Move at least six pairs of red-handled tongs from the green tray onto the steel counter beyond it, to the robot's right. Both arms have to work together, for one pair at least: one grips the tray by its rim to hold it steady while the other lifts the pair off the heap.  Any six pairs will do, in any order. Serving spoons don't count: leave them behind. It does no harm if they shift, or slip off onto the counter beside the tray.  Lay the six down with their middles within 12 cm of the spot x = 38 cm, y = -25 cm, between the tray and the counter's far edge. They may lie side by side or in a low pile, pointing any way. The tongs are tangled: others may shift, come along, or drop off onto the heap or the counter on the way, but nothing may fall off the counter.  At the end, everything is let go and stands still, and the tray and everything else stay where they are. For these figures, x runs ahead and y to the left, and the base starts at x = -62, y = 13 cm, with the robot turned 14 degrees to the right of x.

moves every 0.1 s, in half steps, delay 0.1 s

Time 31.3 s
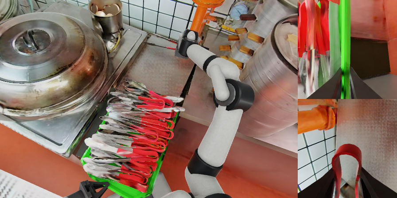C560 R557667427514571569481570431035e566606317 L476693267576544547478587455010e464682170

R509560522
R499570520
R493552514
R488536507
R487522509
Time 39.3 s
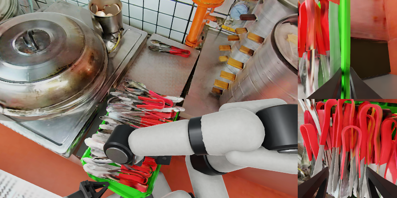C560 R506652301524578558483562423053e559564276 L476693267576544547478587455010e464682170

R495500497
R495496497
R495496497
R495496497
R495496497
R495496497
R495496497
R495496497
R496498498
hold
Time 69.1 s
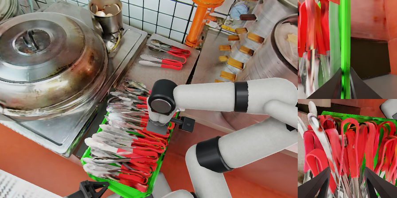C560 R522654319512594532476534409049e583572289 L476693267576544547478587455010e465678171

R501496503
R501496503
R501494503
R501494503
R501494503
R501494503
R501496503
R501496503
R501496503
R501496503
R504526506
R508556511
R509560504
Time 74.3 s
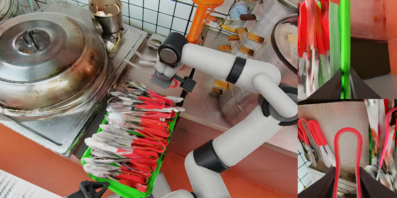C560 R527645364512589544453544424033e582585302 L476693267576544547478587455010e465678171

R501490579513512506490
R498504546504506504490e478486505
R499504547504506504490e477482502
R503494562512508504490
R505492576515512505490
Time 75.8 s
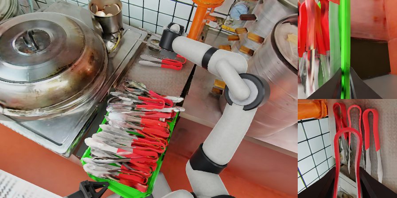C560 R540652410519576562475565428033e566591312 L476693267576544547478587455010e465678171

R523526554505482485490
R523526558506480483490
R521524553506482483490
R515536546504486487490
R509544545505486489490
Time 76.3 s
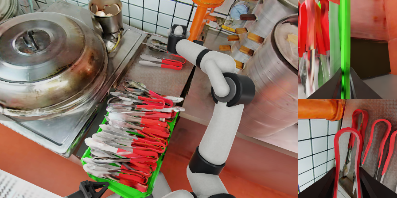C560 R547659423520570568494570429033e560598316 L476693267576544547478587455010e465678171

R509538531502490492490
R505552521
R497558521
R494550517
R493542510
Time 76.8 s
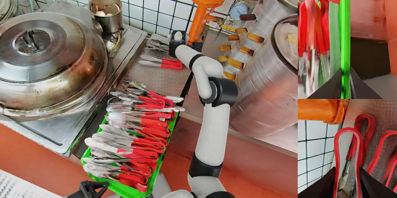C560 R551672428521570568498570429033e557607320 L476693267576544547478587455010e465678171

R489528508
R485510508503496504520
R486498506504496502520
R487494505502498501518
R487496503
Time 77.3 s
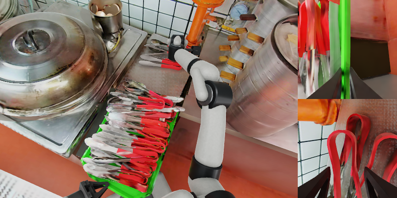C560 R550674429520570569498571429051e557611320 L476693267576544547478587455010e465678171

R490500502
R491502500
R489500499
R485474481
R478450463
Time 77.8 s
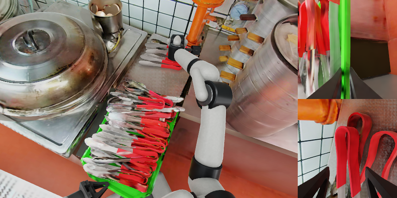C560 R550676426521571567498569428051e557608319 L476693267576544547478587455010e465678171

R478410469505498503500
R485384481507498504500
R487422494505498503500
R492474498
R497510496
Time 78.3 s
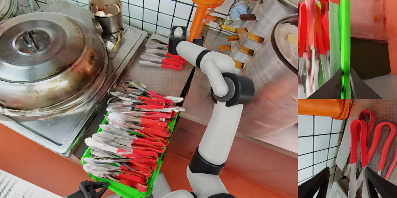C560 R547657422519569570498572430051e561595315 L476693267576544547478587455010e465678171

R497512496
R496502498
R497500501
hold
R496500500
R496500500
R496500500
R496502500
R496500500
hold
R479492479496500504500
R460482455493500510500
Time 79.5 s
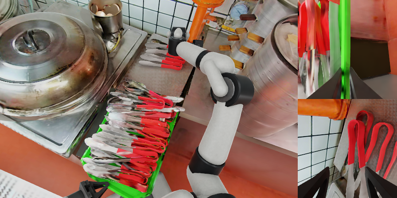C560 R546660418519572567497569427051e562594314 L476693267576544547478587455010e465678171

R444470446492500512500
R461466470498500508500
R467472468496500509500
R460480454490502511500
R450478444490500511500
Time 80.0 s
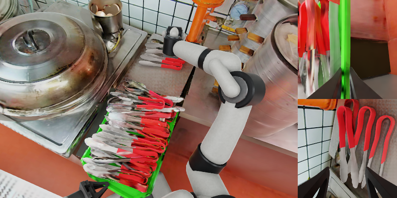C560 R536655407514578562491563423051e564587311 L476693267576544547478587455010e465678171

R460474467496500507500
R466474465496500509500
R463478453493502510500
R453476441490500511500
R466474465496500507500
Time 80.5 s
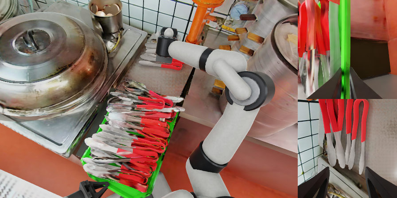C560 R527651396510582557487558419051e565583307 L476693267576544547478587455010e465678171

R472480462494500508500
R468484444490500511500
R461484434490500511500
R472478462496500507500
R479484461497500501500
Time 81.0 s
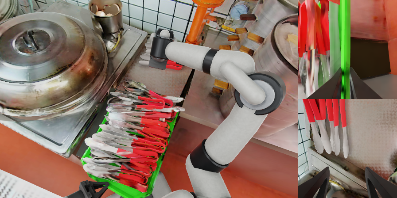C560 R520647384504586551482551416051e567578304 L476693267576544547478587455010e465678171

R480490441492500498500
R473490429490496497500
R481484457
R485490454496498498500
R487494440493498496500
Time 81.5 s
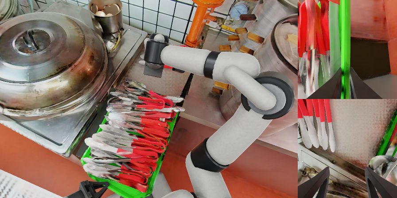C560 R516646368506590543484544411051e568575300 L476693267576544547478587455010e465678171

R484496428491496496500e510494489
R488490456e511500496
R493496456495498497500
R494500439491500496500
R490498430491498496500
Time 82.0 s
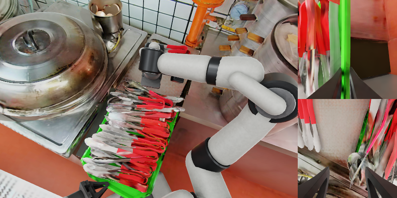C560 R514646352509593535486536408051e570574298 L476693267576544547478587455010e465678171

R493492456e507498495
R495496464497498496500e509504500
R494500463
R496506462495498497500
R498500472
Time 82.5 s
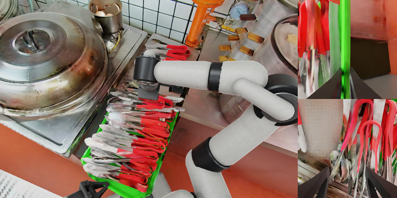C560 R513647343511594532488533407051e570573296 L476693267576544547478587455010e465678171

R495494478498498499500
R495494482
R496496485
R496498485499498497500e503506504
R496498485e504506506
